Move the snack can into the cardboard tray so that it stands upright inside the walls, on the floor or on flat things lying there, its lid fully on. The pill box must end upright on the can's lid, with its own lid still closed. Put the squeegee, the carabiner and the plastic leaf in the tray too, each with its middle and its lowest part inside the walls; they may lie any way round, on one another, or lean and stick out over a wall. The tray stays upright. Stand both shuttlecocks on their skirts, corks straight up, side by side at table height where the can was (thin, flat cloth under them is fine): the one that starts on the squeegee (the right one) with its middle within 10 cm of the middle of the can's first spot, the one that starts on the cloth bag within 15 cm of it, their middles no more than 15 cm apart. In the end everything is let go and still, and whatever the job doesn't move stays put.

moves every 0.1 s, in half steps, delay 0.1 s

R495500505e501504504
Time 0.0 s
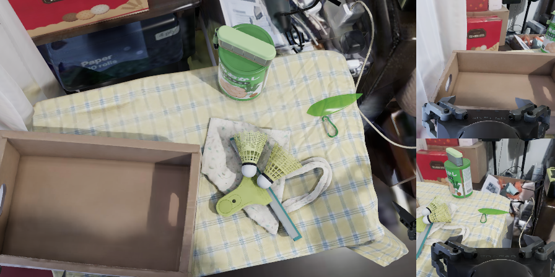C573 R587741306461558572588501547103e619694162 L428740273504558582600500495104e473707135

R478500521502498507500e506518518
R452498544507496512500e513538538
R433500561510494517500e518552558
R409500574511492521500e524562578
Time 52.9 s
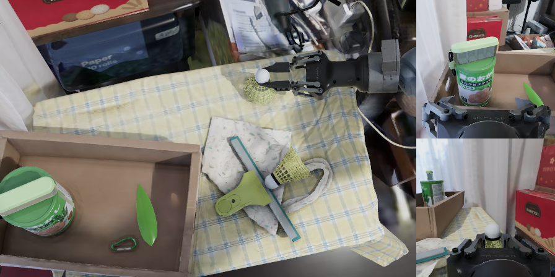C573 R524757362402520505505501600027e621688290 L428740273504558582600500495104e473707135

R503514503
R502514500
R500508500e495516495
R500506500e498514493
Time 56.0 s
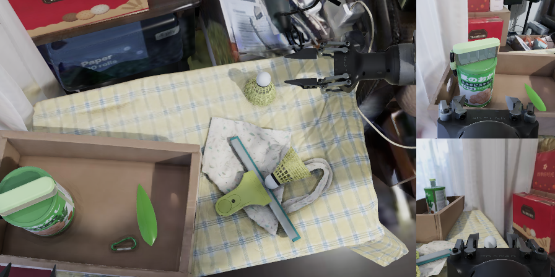C573 R536748362402521505506503600049e630683285 L428740273504557582600500495070e467701131

R558462500502500492500e539474477 L500500500500500500488
R558468500502500492500 L500502500500498500480e467468485
R561474495500498492500 L498500501500500500483e459462481
R568472501500500492500 L504502499498502500488
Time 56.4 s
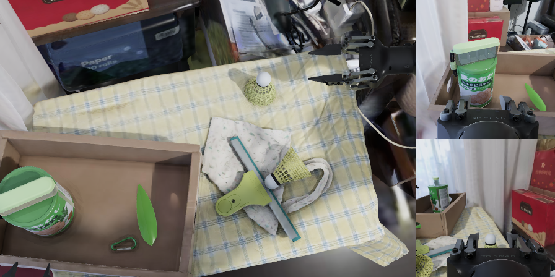C573 R547742361404527505506503600049e637678281 L428740273504557582600500495047e463698129

R562478501501500490500
R549482500500500492500
R537484499501498494500 Le470468488
R532488498 Le468464486
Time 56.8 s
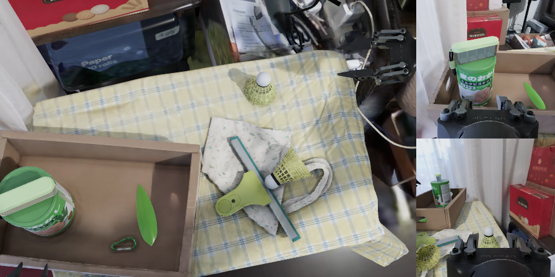C573 R558739361405532505506503600049e641673278 L428740273504558582600500495040e461696128

R529490501501500496500 L503502497
R524492502
R518492501
R516494500499500498500 Le473470491
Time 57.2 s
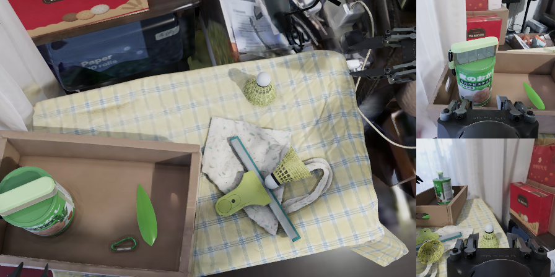C573 R563737361406534504505502600049e643671277 L428741273504558581600500494040e457692127

R516494502 Le468466490
R516494502 L502504499
R516494500500500498500
R516494502
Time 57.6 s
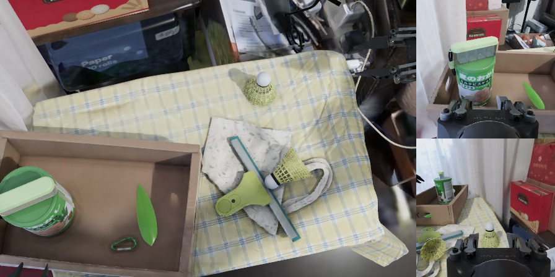C573 R565737361406535504505503600049e643671277 L428740273504558581600500494040e454689126

R512494503 Le475472494
R506498501e504488501 Le477472494
R504496501e504488501 L500504498
R504498501
